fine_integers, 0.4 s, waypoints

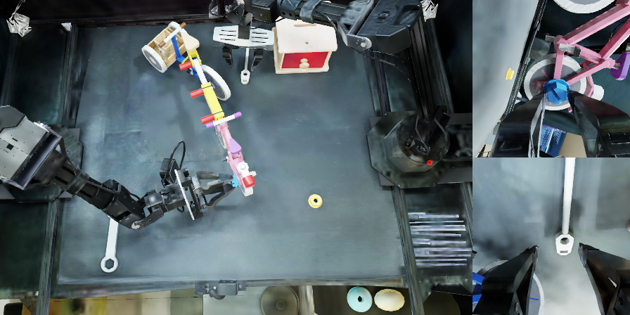R 251 -54 34, -16 4 -99, -12 -99 -2, 48. L -91 -12 102, 35 -94 -4, 37 10 92, 24. Camera -290 -27 914, 30 0 -95, -3 -100 -1
25056,-5374,3434,-30950,1867,2511,4780,-9096,-1238,10185,14992,5861,-261,2361

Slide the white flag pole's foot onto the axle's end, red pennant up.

24326,-5772,1466,-31199,1844,2668,4800,-9091,-1228,10167,14992,5873,-272,0
